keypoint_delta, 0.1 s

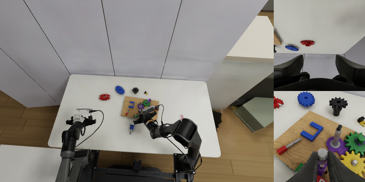R 39 997 395, -37 51 77, 90 -1 44, 13. L -309 906 325, -3 73 68, -100 -1 -3, 69. Camera 1091, 1 87 49, 100 -1 0

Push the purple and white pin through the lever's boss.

R499507499512500506489500494 L500500500495500500504500501
